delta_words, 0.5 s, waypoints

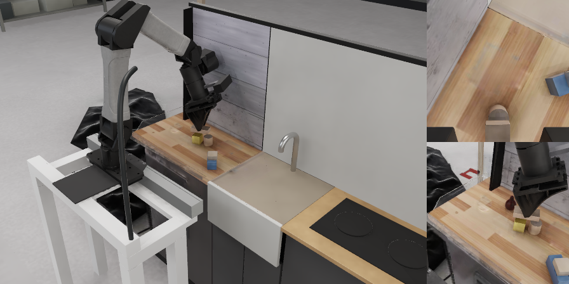R -41 653 1224, 38 91 -16, -33 -3 -94, 24. Camera 714, 0 50 86, 100 0 0

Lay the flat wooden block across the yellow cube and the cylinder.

R right 4 down 12 near 3 tipaway 1 cw 1 close 24
